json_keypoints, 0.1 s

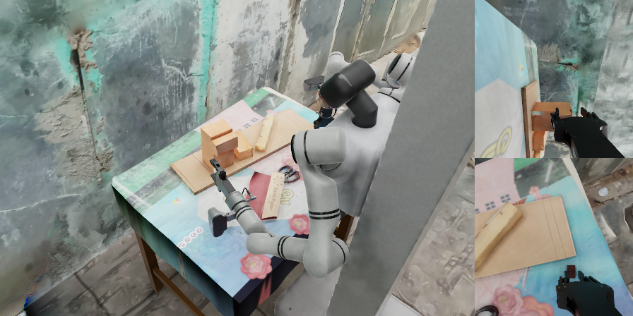R 272 -306 33, 0 -1 -100, -36 -93 1, 31. L 344 236 151, 95 -32 0, 0 0 100, 63. Camera -319 825 1040, 50 -53 -69, -72 -69 0
{"right": {"points": [271.4, -304.9, 153.2, 281.0, -282.1, 33.0, 262.6, -329.7, 33.4]}, "left": {"points": [229.9, 274.7, 150.7, 343.7, 236.3, 191.9, 343.6, 236.6, 109.1]}}

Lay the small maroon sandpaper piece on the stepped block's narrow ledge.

{"right": {"points": [270.9, -306.0, 143.3, 280.6, -282.6, 23.1, 261.7, -330.9, 23.4]}, "left": {"points": [229.9, 274.6, 150.7, 343.7, 236.3, 192.4, 343.6, 236.5, 108.2]}}
